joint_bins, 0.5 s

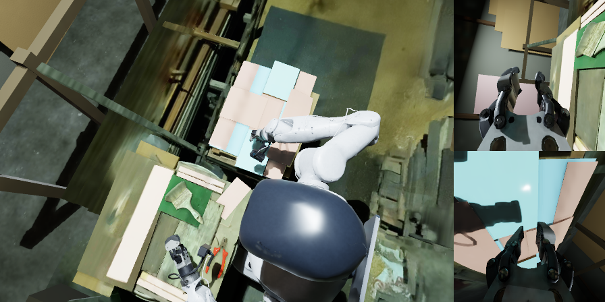R joints -145 -38 117 -128 -106 -45 28, 225 -407 66, 37 -2 -93, 93 -3 37, 25. L joints 68 -20 -26 -112 121 35 0, 387 161 240, 73 -69 0, -12 -13 -98, 29. Camera 214 18 1296, 9 -25 -96, -93 -36 0

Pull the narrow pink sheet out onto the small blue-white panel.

173 170 74 120 211 140 207 54 128 128 128 128 128 128 128 64
